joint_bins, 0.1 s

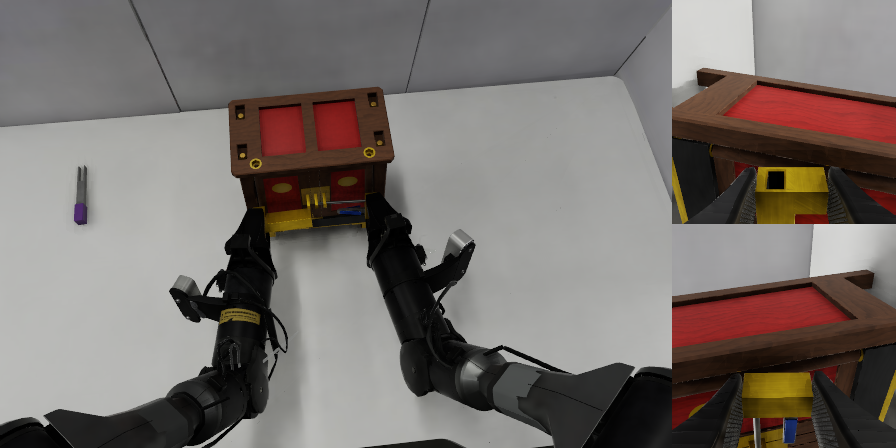R joints 44 118 -46 38 -56 76, 419 -76 132, 96 17 -23, -24 0 -97, 35. L joints -44 117 -45 -42 -61 -78, 411 86 130, 96 -12 -24, 24 2 97, 36. Camera 156 6 760, 37 -4 -93, -9 -100 1

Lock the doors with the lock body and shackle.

129 128 127 129 128 128 0 128 128 128 128 128 128 0
